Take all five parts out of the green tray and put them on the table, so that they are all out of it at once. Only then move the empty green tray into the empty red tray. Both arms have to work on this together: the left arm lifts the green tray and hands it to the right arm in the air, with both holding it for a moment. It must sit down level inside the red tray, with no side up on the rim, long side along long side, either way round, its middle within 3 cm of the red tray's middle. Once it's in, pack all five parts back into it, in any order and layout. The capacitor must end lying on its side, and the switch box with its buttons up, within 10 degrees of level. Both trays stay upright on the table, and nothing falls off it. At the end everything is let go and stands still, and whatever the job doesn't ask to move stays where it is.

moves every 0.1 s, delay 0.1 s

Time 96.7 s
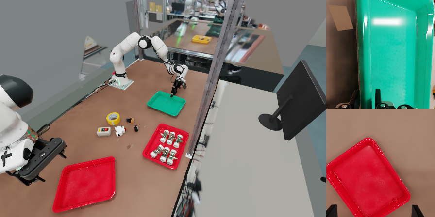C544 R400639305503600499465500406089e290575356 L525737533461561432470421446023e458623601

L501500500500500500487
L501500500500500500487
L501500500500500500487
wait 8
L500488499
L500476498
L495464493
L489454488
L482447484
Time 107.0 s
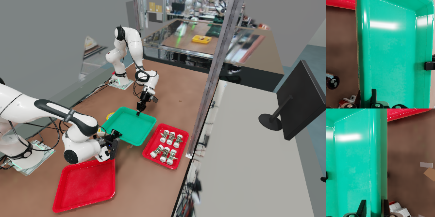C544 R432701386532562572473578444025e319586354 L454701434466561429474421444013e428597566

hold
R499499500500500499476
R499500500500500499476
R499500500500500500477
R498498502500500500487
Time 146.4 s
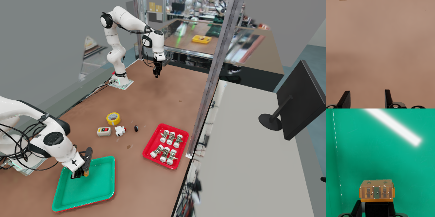C544 R382719331497600499518499402035e298577356 L490669524499600501458500409046e396575592

R480494459502499497490
R481494459501500496490
R482500460501500496490
R482506461501499496490
R484510465501499497490
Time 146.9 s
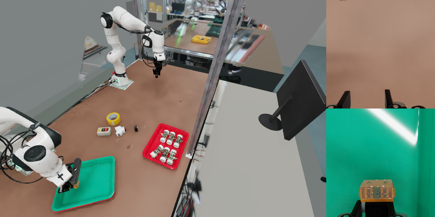C544 R374720315497600499522500402035e295576353 L490669524499600501458500409046e396575592

R490519475
R497525484501501498490
R503529491
R505529493501501498490
R506526493
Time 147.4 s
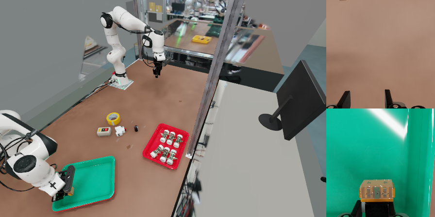C544 R368726308498600499525500403035e297577351 L490669524499600501458500409046e396575592

R506519493
R506515494501503498490
R506512495501503498490
R506511495501503498490
R506512495500503498490
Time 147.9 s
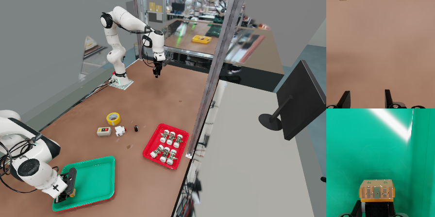C544 R368732308498600500526500404035e303579349 L490669524499600501458500409046e396575592

R506513495500503498490
R505512495500503498490
R505509495501503499490
R505507495501503499490
R506504495501503498490
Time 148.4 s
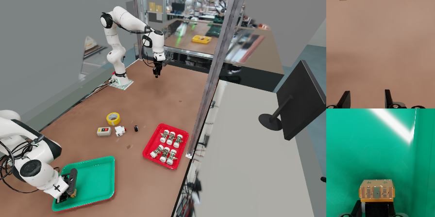C544 R368735308498600500527500404035e305580348 L490669524499600501458500409046e396575592

R507503494500503498490
R507503494500503498490
R505503494
R504503495
R504502496
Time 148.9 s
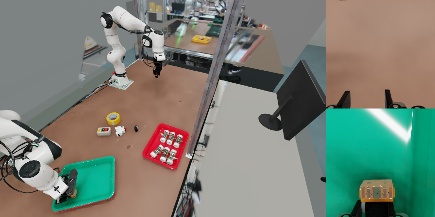C544 R369735308500600500525500403035e306581348 L490669524499600501458500409046e396575592

R503501497500501500519
R502500499500500500519
R501500500500500500519
R499499501500500500512
R499500501
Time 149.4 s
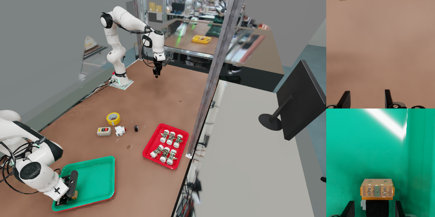C544 R370736307500600500524500403053e307581347 L490669524499600501458500409046e396575592

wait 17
R500479500
R500458500
R501437504500505500500
R501421507500509500500
R502429520499512500500
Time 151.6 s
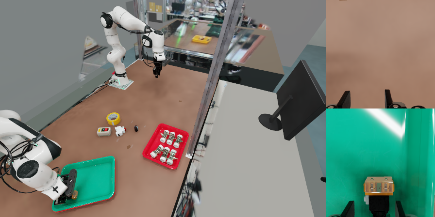C544 R370729307500600501522501402054e302579349 L490669524499600501458500409046e396575592

R503444531499513500500
R503462538498512501500
R502480543498511502500
R502490544497511502500
R502493543497511502500
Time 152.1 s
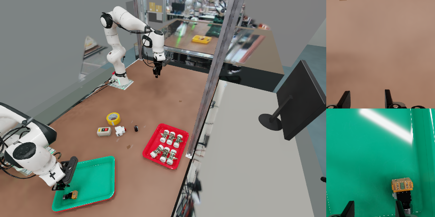C544 R374713320501600503508503400054e287575356 L490669524499600501458500409046e396575592

R503493543497510501500
R504492542497510501500
R504490542497511500500
R505490542497511500500
R505490543498511500500
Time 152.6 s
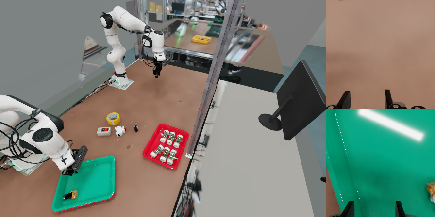C544 R378713338499600502496502400054e287574359 L490669524499600501458500409046e396575592

R506490543498511500500
R506490544498512499500
R507490544499512499500
R508491544499512499500
R510491544499512499500
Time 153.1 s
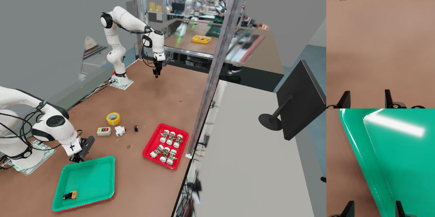C544 R380713356499600501484501401054e288574362 L490669524499600501458500409046e396575592

R512491544499512499500
R514491544499512499500
R516492545499512500500
R516494545499512500500
R517496546500512501500
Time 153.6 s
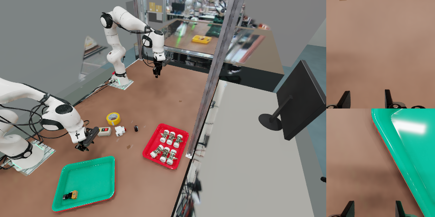C544 R383712371501600501473501404054e288574364 L490669524499600501458500409046e396575592

R517499546500512502500
R517500547500512502500
R518501547500512502500
R518501547499511502500
R518500547499511502500
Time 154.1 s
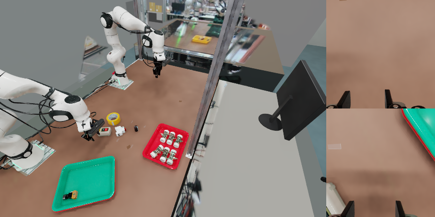C544 R387711391502600501460502408054e292575367 L490669524499600501458500409046e396575592

R518500545499511502500
R519500544498511502500
R519500544497511502500
R520500543497511502500
R520500544497511501500
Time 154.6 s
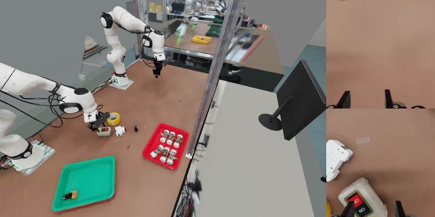C544 R390711408501600503450503414054e298577370 L490669524499600501458500409046e396575592

R521501544497511501500
R520501544497511501500
R521501544497511501500
R521500544497511501500
R521500544497511501500
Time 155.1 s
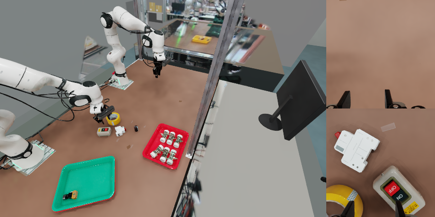C544 R394711426501600503439503420054e306580373 L490669524499600501458500409046e396575592

R522500544497511501500
R522501545497511500500
R523501544497511500500
R523502543497511500500
R522503538497510500500
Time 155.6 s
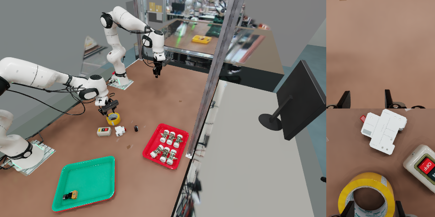C544 R398711445500600503430502429054e315586379 L490669524499600501458500409046e396575592

R522504532497509500500
R521504525496508500500
R519503517496507500500
R518505511496507499500
R516507507496507499500
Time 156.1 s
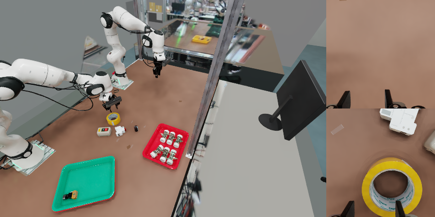C544 R400712458499600503424501435054e321591385 L490669524499600501458500409046e396575592

R515508503496506499500
R514508502496506499500
R514507502496506498500
R513506502496506498500
R513506502497506498500
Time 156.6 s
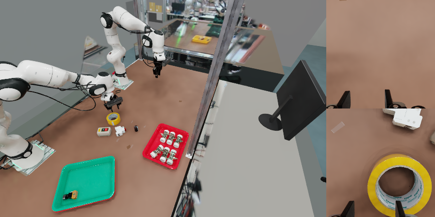C544 R401716461498600503421500439054e323594387 L490669524499600501458500409046e396575592

R513504501497505498500
R514503499497504498500
R514501498497503498500
R513500497497502498500
R513500497497502498500
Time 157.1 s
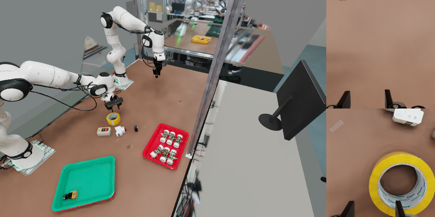C544 R402717462498600503420500441054e325595388 L490669524499600501458500409046e396575592

R512499497497502498500
R510500497497502498500
R506500498
R503500499
hold
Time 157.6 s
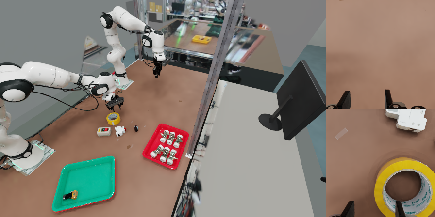C544 R405717462500600500418500442054e326596389 L490669524499600501458500409046e396575592

hold
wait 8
R499510499
R500521500
R500532500
R501537501
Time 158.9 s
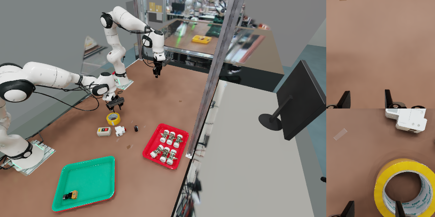C544 R405719461500600499418499442054e326597389 L490669524499600501458500409046e396575592

R502531503
R502526503
R502520502
R503517502
R503514502
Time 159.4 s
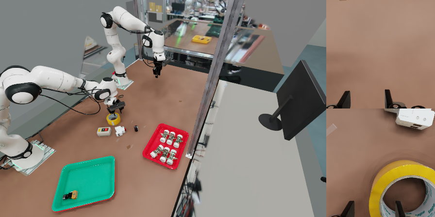C544 R404729461499600498419498442054e330601391 L490669524499600501458500409046e396575592

R502513501
R501512501
R501512501
R500513500
R500513500
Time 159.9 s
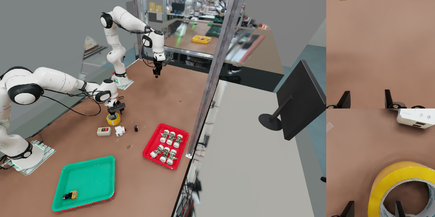C544 R404733461499600498419498442054e331603392 L490669524499600501458500409046e396575592

R500510500
R500507500
R501505500
R501503500
R501503500
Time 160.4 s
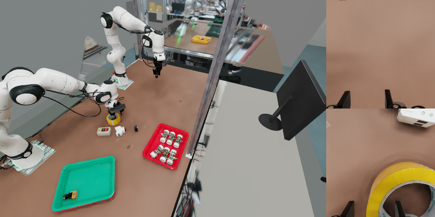C544 R404735461499600498418498442054e332604392 L490669524499600501458500409046e396575592

R501503500
R500503499501500499460
R499502499501500500460
R499501499501500500460
R499500500500500500464
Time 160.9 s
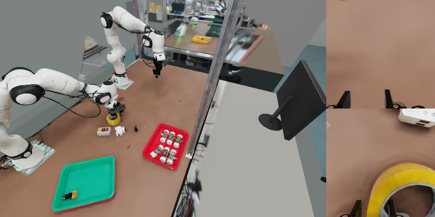C544 R404736461500600500418500442030e332604392 L490669524499600501458500409046e396575592

R500499500500500500478
R499499500500500500478
R499499500500500500478
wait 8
R500480500
R500460500
R499440496500502501490
R495426490500503501490
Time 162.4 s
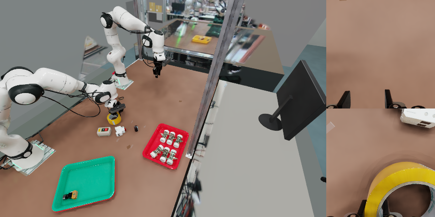C544 R405732461501600500418501442023e330602391 L490669524499600501458500409046e396575592

R490434477500504502490
R486450464500504503490
R483468457500504503490
R482483452501503504490
R482490451501502503490
